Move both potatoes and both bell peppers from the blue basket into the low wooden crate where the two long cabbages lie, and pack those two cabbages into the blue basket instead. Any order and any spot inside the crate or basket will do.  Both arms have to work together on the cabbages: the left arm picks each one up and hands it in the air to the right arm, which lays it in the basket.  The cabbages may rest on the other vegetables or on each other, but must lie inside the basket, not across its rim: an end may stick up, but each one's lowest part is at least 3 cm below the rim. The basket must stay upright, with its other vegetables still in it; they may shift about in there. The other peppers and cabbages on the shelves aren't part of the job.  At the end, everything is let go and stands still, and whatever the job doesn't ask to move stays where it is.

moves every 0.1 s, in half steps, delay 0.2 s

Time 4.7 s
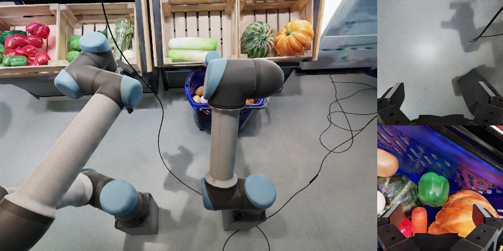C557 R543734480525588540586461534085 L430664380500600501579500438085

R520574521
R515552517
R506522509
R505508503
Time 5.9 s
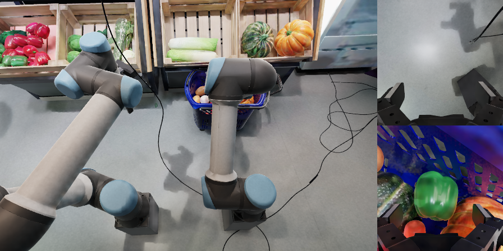C557 R547748484525588540585460534085 L430664380500600501579500438085

R503518512
R503520512496500501500
R505522509494500500500
R504522507492500500500
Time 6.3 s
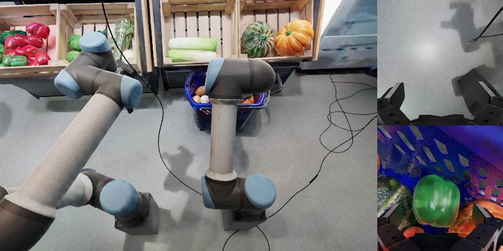C557 R547752486525589539585461534085 L430664380500600501579500438085

R505522505491500498500
R505522505492500500500
R506522507492500500500
R506524507492500500500
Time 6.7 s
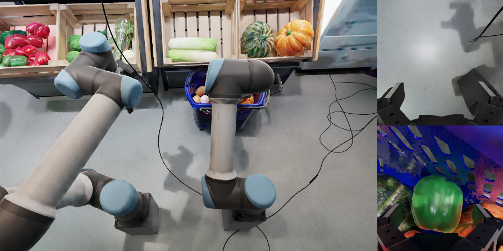C557 R548755487525591534585462536085 L430664380500600501579500438085

R506524507491500498500
R505524505491500498500
R507522504
R507522504
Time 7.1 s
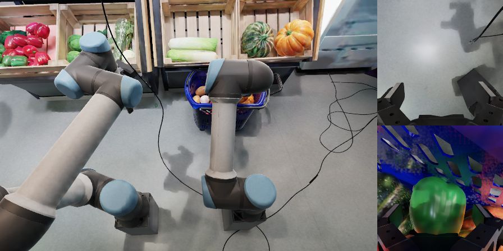C557 R549759488526592530585464538085 L430664380500600501579500438085

R505514503498502501460
R501506502500502500460
R500502500500500500460
R500502500500500500460
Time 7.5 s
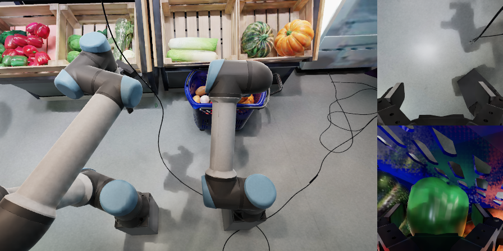C557 R550761489526592529585464538069 L430664380500600501579500438085

R500504500498500501460
R500502500500500500460
R500502500500500500460
hold
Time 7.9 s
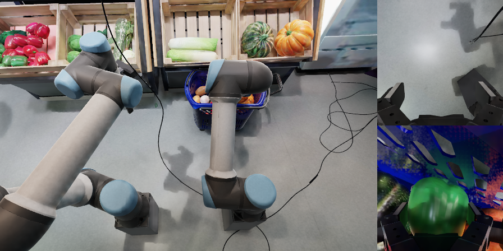C557 R550761489526592529585464538068 L430664380500600501579500438085

hold
hold
hold
R497490497502500499490
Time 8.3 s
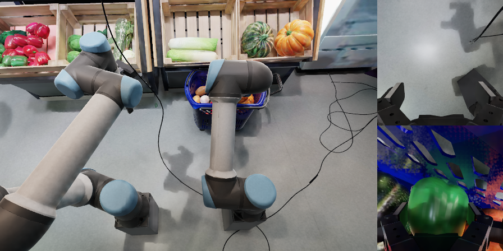C557 R550760489526592530585464538068 L430664380500600501579500438085

R494478493504500501490
R486452485511500501490
R480434481515500500490
R478418479516500500490
R480412481516500500490
R483396484513498501490
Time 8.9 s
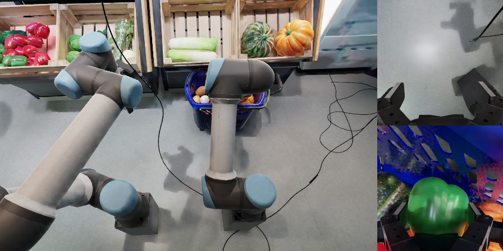C557 R547751486525590536586462535068 L430664380500600501579500438085

R483382484509498502490
R484364486505496503490
R484356486
R484352486504496501490
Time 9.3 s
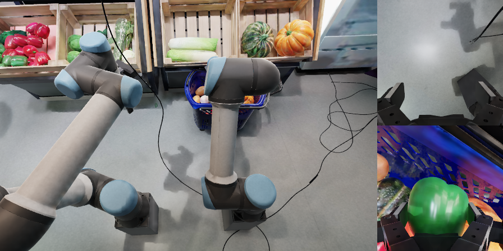C557 R544727482524588542586461534068 L429664380500600501579500438085

R481352484505494503490
R474356482508490506490
R468358480508486508490
R462372492510484508490
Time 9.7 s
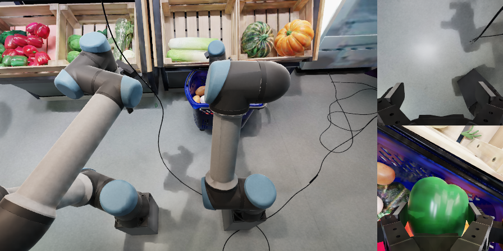C557 R541705480521587544585462536068 L429664380500600501579500438085

R462386506510484508490
R464408543508486508490
R465420570508486506490
R466434603505488505490
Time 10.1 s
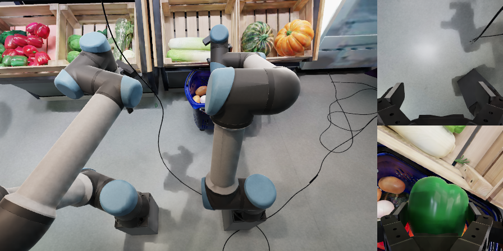C557 R535684481512585551583464542068 L429664380500600501579500438085

R466440617505488505490
R464446628506490507490
R464446628508490506490
R464456628505490505490
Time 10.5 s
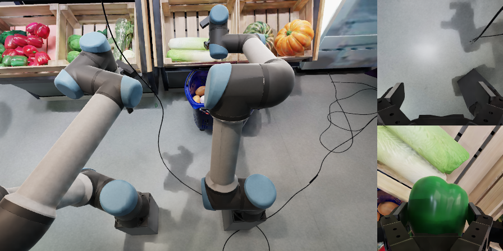C557 R529672502505583555582465546068 L429664380500600501579500438085

R467464629505490505490
R471498622503490503490
R477524612503492503490
R484568600
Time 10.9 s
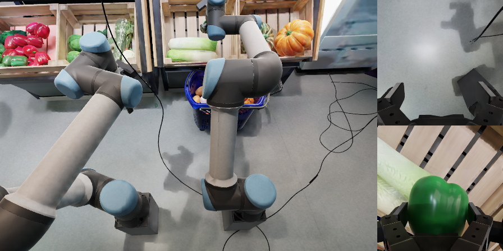C557 R523665526499581558580466549068 L429664380500600501579500438085

R487592595
R491602581
R492592571
R496568547
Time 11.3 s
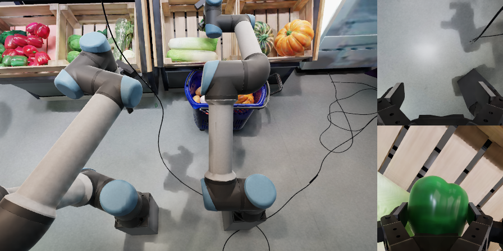C557 R521680543497581559579466551068 L429664380500600501579500438085

R496548532
R496530518
R496524516
R496514507500500500514
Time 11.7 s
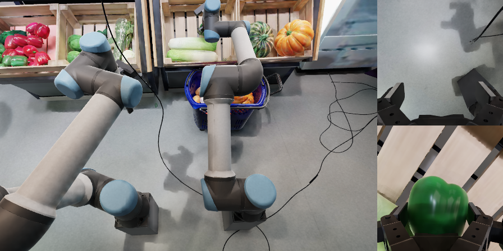C557 R521690550497581558579466551068 L429664380500600501579500438085

R497506503500500500510
R498500501500500500510
R498498501500500500505
hold
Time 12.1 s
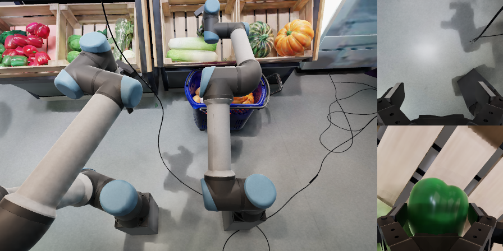C557 R521691551497581558579466551079 L429664380500600501579500438085

hold
hold
R498490492
R500478484
R502444460
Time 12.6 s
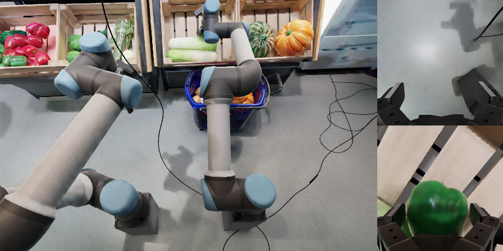C557 R521691551497581558579466551079 L429664380500600501579500438085

R503418443
R504396416
R507392403500504500500
R511410381496508501500
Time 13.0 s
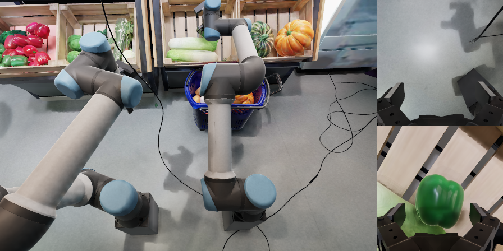C557 R521680542497581558579467551079 L429664380500600501579500438085

R513432372494512502500
R514472361490516503506
R516494361488518503506
R516520361486520502506
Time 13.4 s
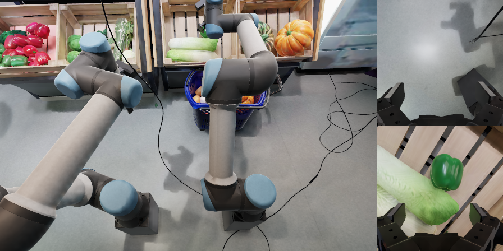C557 R523668519500584555583469547079 L429664380500600501579500438085

R515528363488520501500
R515536365488522501500
R515538365488520503500
R516538367486522504500
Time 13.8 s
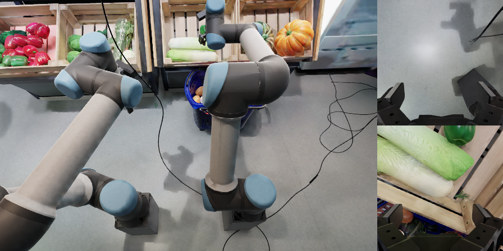C557 R526674493506589546589474538085 L429664380500600501579500438085

R516540367486522504500
R517548379480528503500
R517560388476532504500
R519576412472540505500
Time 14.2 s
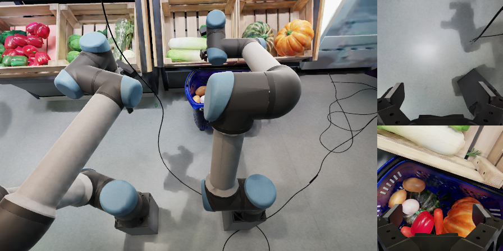C557 R529684467510594533595481525085 L429664380500600501579500438085

R519586426472544505500
R516606454476538504500
R514622467480528503500
R511640487486516504500
